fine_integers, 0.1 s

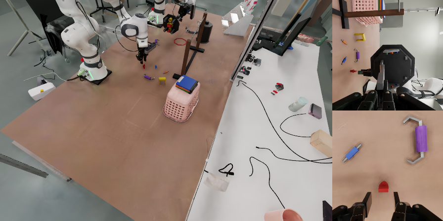R 260 -260 74, -1 0 -100, -11 -99 0, 42. L 368 143 289, 3 -99 -10, 0 -10 99, 6. Camera 861 -1149 871, -22 54 -81, 89 44 6
25964,-25981,7415,31348,-1750,-83,4224,36811,14261,28892,16715,221,214,635

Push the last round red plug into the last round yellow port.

26318,-26007,5143,31413,-1796,-87,4244,36810,14262,28895,16716,225,220,13
